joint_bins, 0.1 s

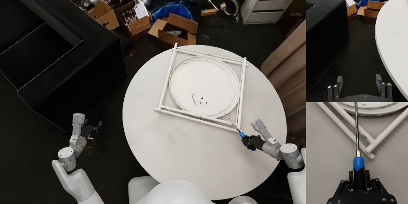R joints -57 52 48 -111 26 40 47, 293 -462 94, 48 20 -85, 45 -89 4, 24. L joints 3 9 -25 -115 21 53 -58, 457 326 136, 77 -23 -59, -26 -97 4, 71. Camera 128 49 1113, 39 -4 -92, -11 -99 0

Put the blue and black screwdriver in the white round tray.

138 129 120 128 132 135 118 0 128 128 128 128 128 128 128 255
